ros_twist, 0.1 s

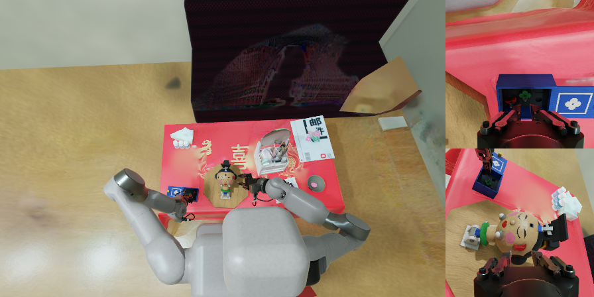R 417 -46 201, 39 55 -74, 86 6 50, 34. L 366 260 63, 44 -6 -90, 13 99 -1, 15. Camera 37 33 1491, 41 0 -91, -3 -100 -2

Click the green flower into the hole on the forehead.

right_twist: {linear: {x: 0.000, y: 0.000, z: 0.000}, angular: {x: 0.00, y: 0.00, z: 0.00}}
right_gripper: {position: 0.033}
left_twist: {linear: {x: 0.000, y: 0.000, z: 0.000}, angular: {x: 0.00, y: 0.00, z: 0.00}}
left_gripper: {position: 0.014}
